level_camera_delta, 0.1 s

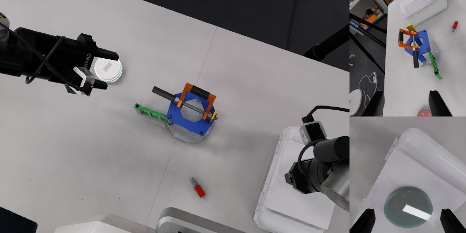R 297 895 13, 0 100 0, 98 0 22, 87. L -146 845 233, 83 55 -6, -39 50 -78, 58. Camera 1067, 0 99 16, 100 0 0

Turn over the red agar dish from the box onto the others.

R501504500500500500501 L500500500500500500501
